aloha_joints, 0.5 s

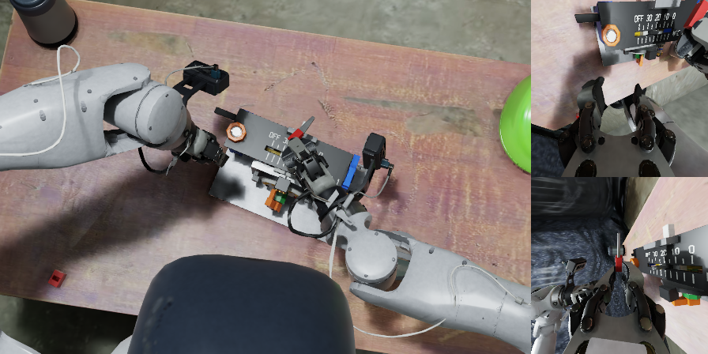R joints -28 -40 -13 -115 57 -8 -37, 411 -30 214, 76 58 -31, -22 -22 -95, 10. L joints -16 -48 28 -103 -38 26 -45, 372 108 226, -3 -31 -95, -29 -91 31, 46. Camera 181 -15 1303, 15 2 -99, 15 -99 0
[-0.286, -0.839, 0.485, -1.806, -0.669, 0.448, -0.784, 0.38, -0.488, -0.697, -0.231, -2.008, 1.001, -0.134, -0.647, 0.08]

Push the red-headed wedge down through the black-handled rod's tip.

[-0.196, -0.635, 0.483, -1.950, -0.725, 0.615, -0.674, 0.39, -0.494, -0.566, -0.167, -2.015, 1.268, -0.177, -0.373, 0.00]
